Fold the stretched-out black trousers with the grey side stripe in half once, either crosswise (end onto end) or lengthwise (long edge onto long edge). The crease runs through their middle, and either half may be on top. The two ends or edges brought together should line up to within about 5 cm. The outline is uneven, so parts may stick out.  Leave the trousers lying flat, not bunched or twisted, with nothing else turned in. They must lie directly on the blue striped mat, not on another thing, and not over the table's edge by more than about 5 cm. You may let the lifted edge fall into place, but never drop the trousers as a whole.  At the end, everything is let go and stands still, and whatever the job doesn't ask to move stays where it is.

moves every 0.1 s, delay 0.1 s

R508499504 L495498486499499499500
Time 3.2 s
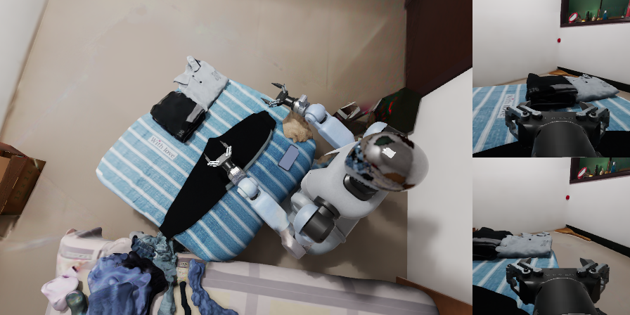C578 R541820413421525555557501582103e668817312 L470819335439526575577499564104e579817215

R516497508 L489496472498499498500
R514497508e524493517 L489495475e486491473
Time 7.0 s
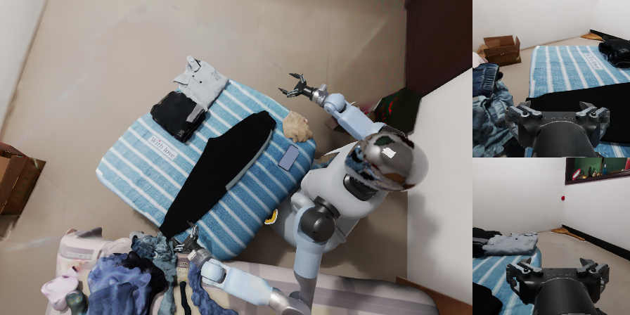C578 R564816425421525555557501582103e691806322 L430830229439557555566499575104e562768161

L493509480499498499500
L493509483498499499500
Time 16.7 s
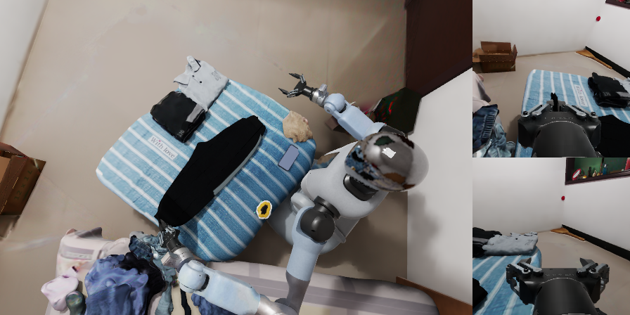C578 R564816425421525555557501582103e691806322 L421782244443554562563480575010e547751159

L528464532503501496490
L529468533501502497490
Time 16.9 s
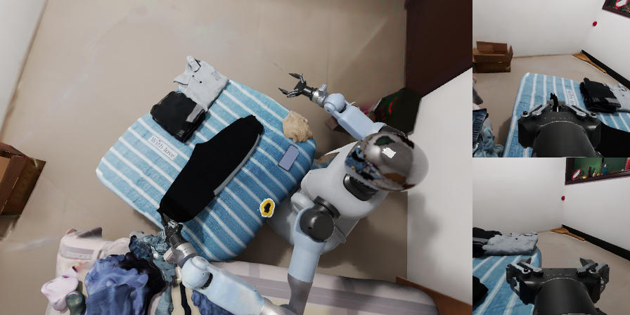C578 R564816425421525555557501582103e691806322 L426773250444553564562476574010e547743158

L530468534501502498491e502468498
L532469537501501500491
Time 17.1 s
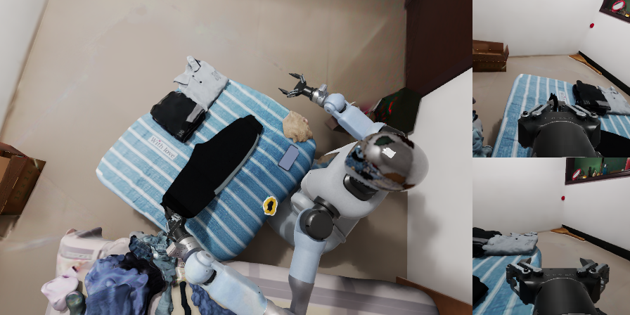C578 R564816425421525555557501582103e691806322 L433764259446553566562472573010e547736157

L533471538501501503491
L531476535502502504491
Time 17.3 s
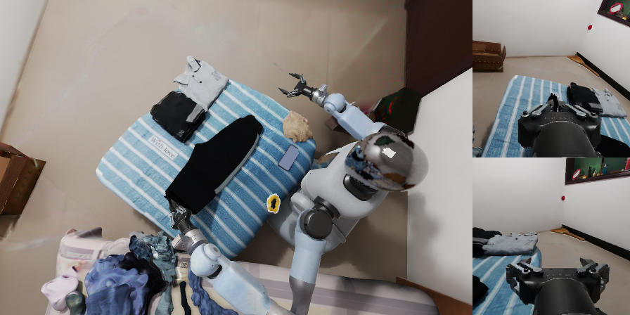C578 R564816425421525555557501582103e691806322 L439758267445552566562473573010e547734157

L525480529502501503491e502489500
L522483525502501502491e500487500
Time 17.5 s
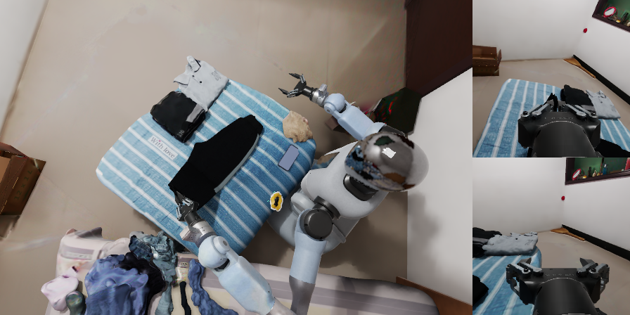C578 R564816425421525555557501582103e691806322 L444753273444549567563473572010e548733157

L515492516
L516493517
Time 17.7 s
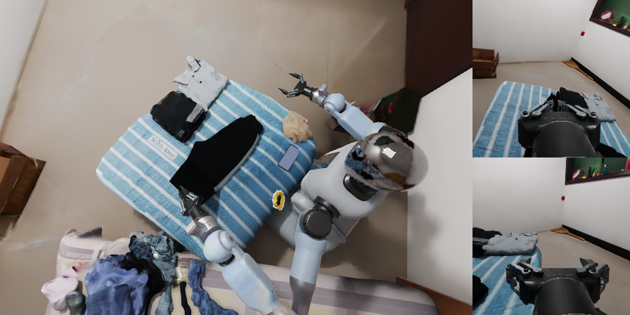C578 R564816425421525555557501582103e691806322 L448751277444548568564473572010e547731157

L520490522499500500491
L525487528
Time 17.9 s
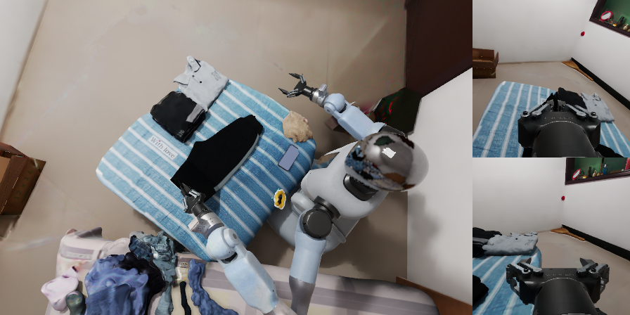C578 R564816425421525555557501582103e691806322 L451749280444548567563473573010e545731158

L517492519
L517493519499501499491
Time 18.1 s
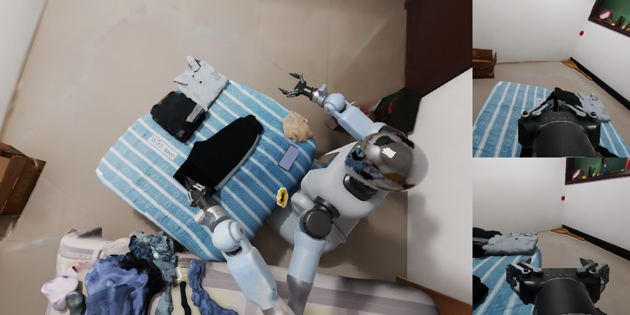C578 R564816425421525555557501582103e691806322 L455747285444548567564474572010e542731159

L520492523498500497491
L525490529497502498491
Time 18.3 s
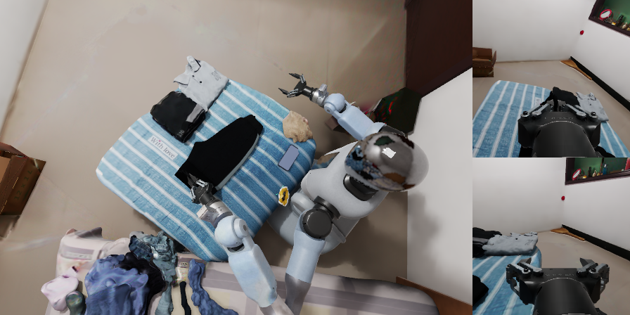C578 R564816425421525555557501582103e691806322 L457746288444550566563473573010e539731160

L516494519
L517496520
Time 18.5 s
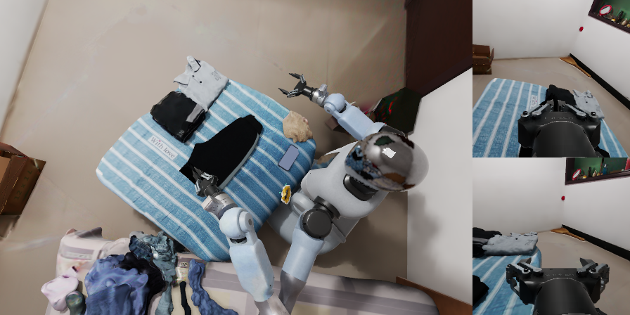C578 R564816425421525555557501582103e691806322 L461744293446552566563473573010e533732163

L520497523498500499491
L527496529497501498491e460507526
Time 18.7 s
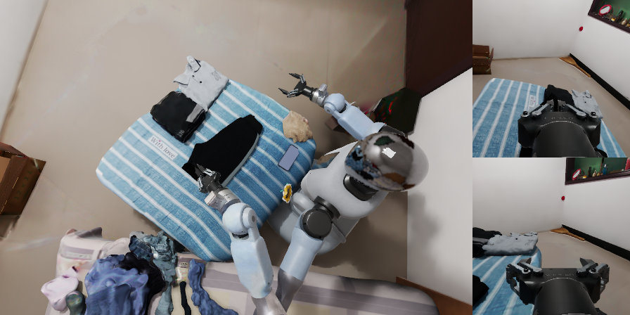C578 R564816425421525555557501582103e691806322 L464743297445553565562473574010e528732165

L517497520e473506519
L517499521498502501491
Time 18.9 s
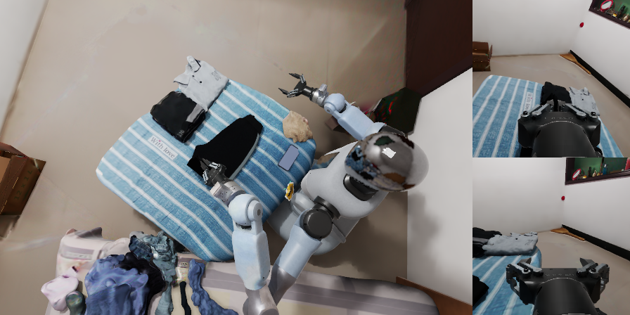C578 R564816425421525555557501582103e691806322 L469743302446555564562474574010e521733170

L520502523496500501491
L528503529495502501491
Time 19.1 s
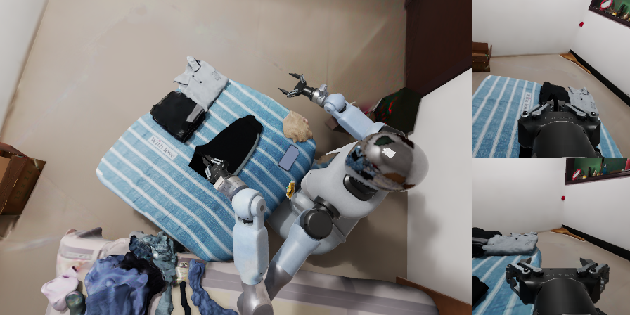C578 R564816425421525555557501582103e691806322 L473743307446557562561476575010e513733177

L518500520497502501491
L517501520498501501491
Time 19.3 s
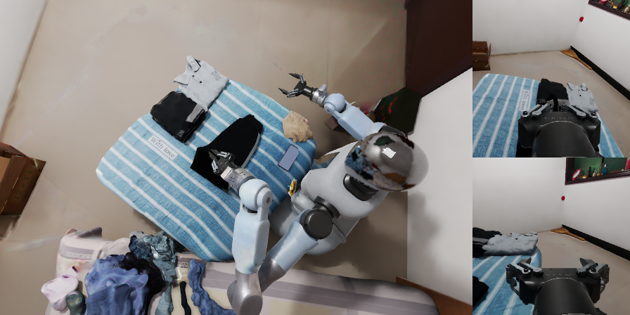C578 R564816425421525555557501582103e691806322 L478743312446558561563479575010e506733184

L519504524497500501491e475487533
L526508529496502500491e475481538
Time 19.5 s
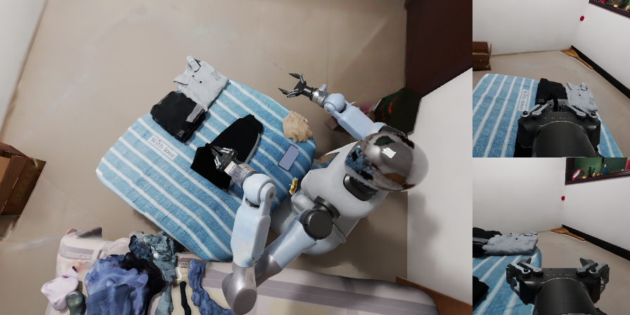C578 R564816425421525555557501582103e691806322 L481744317446559560562480576010e501731190

L515504517
L515508517498501500491
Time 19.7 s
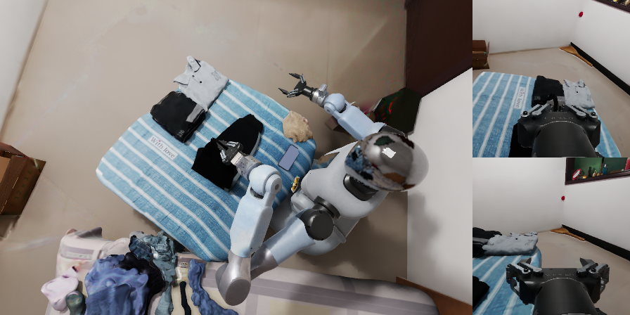C578 R564816425421525555557501582103e691806322 L485745321446560559563482576010e497728197

L518514521498500498491
L523518526498501498491
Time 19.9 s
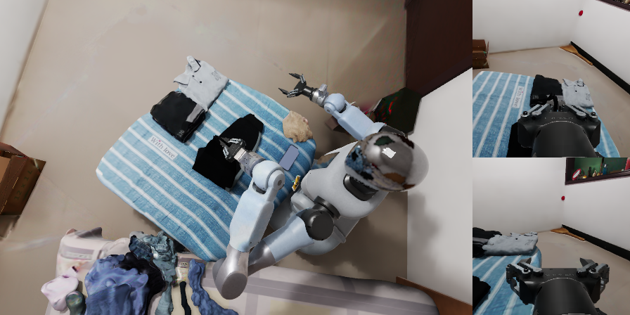C578 R564816425421525555557501582103e691806322 L487747324446561558562482576010e495727201

L514512517e493482521
L514514516498500498491e496478519
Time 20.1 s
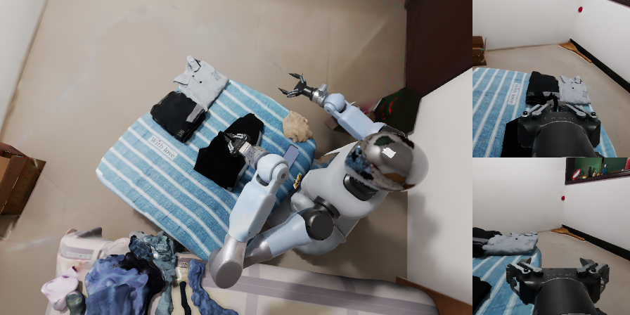C578 R564816425421525555557501582103e691806322 L492751329448563558562482576010e491724209

L515517519
L518522522497500499491
